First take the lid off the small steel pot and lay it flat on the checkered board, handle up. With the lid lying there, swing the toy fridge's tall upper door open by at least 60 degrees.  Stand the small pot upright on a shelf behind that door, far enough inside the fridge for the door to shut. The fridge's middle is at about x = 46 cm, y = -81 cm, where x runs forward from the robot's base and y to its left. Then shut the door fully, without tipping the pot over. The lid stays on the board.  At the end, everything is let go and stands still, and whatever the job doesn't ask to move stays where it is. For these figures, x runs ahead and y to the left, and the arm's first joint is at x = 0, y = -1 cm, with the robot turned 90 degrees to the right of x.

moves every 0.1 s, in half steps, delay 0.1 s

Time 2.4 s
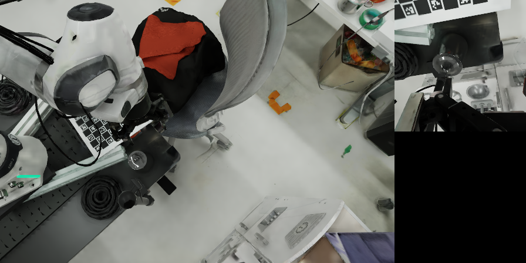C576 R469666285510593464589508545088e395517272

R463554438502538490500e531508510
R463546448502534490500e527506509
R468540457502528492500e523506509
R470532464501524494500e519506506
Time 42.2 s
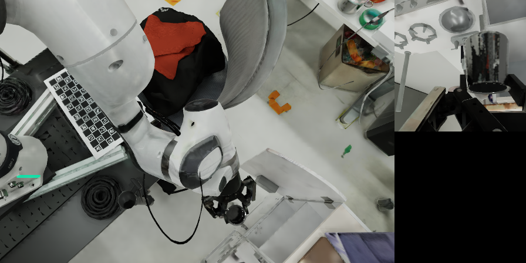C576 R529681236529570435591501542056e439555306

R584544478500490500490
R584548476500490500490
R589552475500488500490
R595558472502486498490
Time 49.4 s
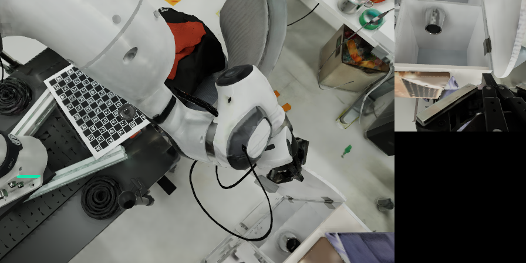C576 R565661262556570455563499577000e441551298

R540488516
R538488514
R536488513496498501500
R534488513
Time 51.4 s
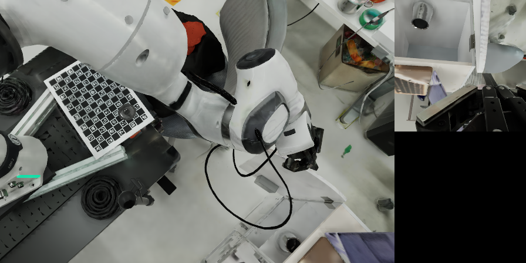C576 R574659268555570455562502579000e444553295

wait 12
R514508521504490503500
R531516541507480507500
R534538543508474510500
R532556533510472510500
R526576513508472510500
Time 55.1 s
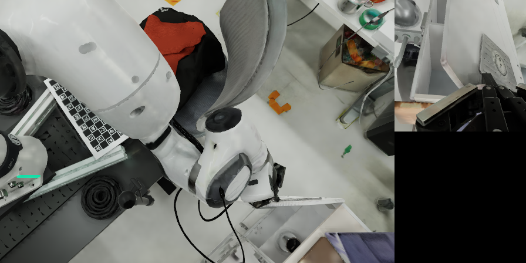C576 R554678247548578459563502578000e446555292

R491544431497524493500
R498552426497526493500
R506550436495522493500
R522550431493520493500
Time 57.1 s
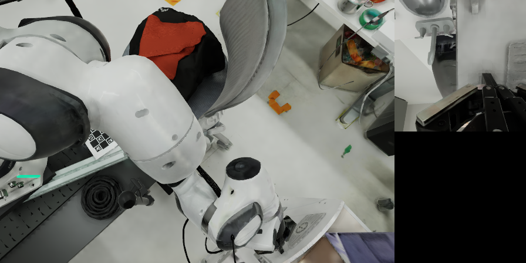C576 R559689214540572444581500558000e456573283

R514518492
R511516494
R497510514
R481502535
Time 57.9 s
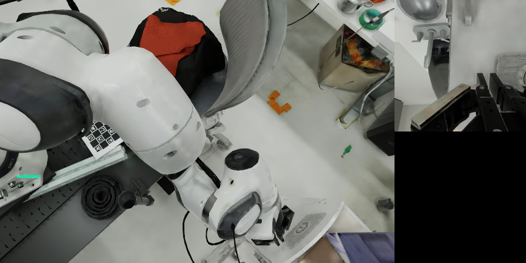C576 R558690222540573445579502561017e455571286

R427418594515504509540
R434430577515504509540
R442448556511502508540
R451474531507502507540
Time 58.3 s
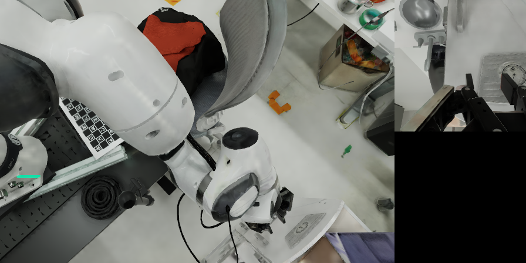C576 R555682232539576448580500560046e450561289

R458492516505500507538
R465502512503500505528
R471502511503500505519
R478498510502498502510
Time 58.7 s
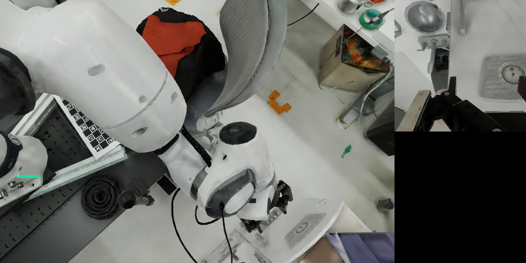C576 R551680234537578449581501559083e448556289

R488492508
R495492505
R499494504
hold
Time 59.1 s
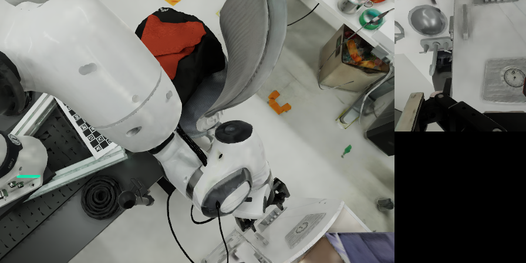C576 R549680235536579450580501560088e447555288

hold
R502502498
R505502497
R505502497
R505502497
R505502497
R504504499
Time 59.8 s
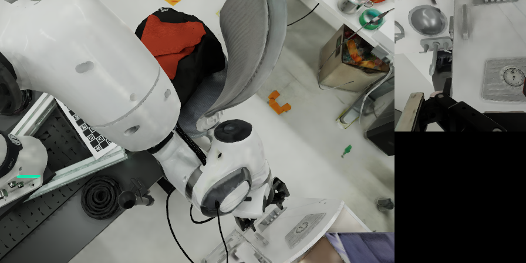C576 R549679235536578450580501560088e446554289

R504504499
R504504499
R502504498
R502504498
R504502501
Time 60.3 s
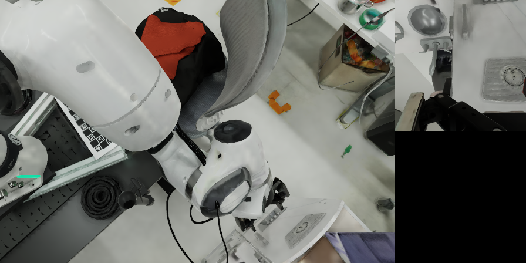C576 R549679235536578450580501560088e446554289

hold
R504500501
R504498499
hold
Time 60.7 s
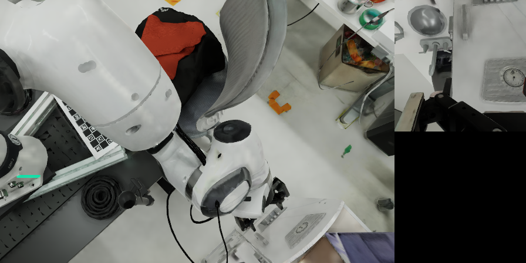C576 R549680235537578450580501560088e447555289

hold
hold
hold
hold
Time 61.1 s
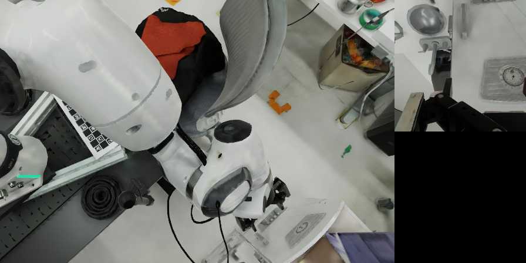C576 R549680235537578450580501560088e447555289

hold
hold
hold
hold
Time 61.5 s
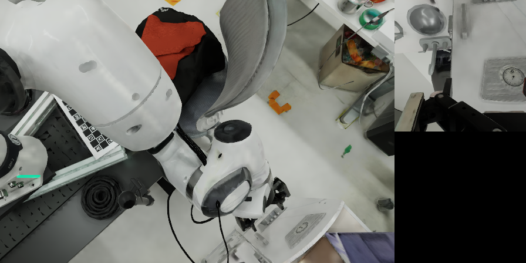C576 R549680235537578450580501560088e447555289

hold
hold
hold
hold
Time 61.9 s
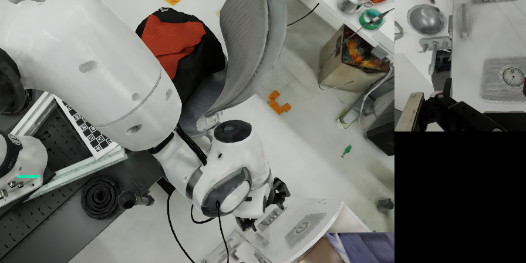C576 R549680235537578450580501560088e447555289

done
